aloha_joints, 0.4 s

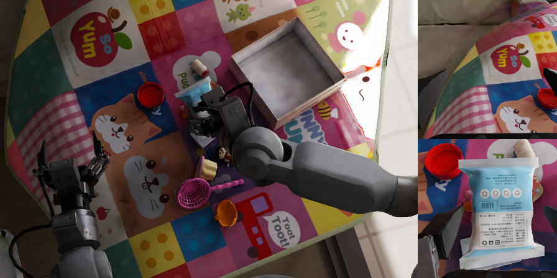R joints -38 58 -23 100 74 -31 53, 544 -95 71, 66 8 -74, 9 -100 -3, 84. L joints 76 -80 -30 -117 -7 24 7, 538 199 223, 95 -18 -24, -18 -98 1, 98. Camera 131 66 1280, 27 -11 -96, -38 -93 0
[1.324, -1.389, -0.520, -2.036, -0.128, 0.412, 0.115, 1.00, -0.656, 1.016, -0.409, 1.737, 1.289, -0.538, 0.917, 0.86]

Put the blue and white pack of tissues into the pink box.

[1.324, -1.389, -0.520, -2.036, -0.128, 0.412, 0.115, 1.00, -0.608, 1.010, -0.490, 1.664, 1.294, -0.480, 0.876, 0.47]
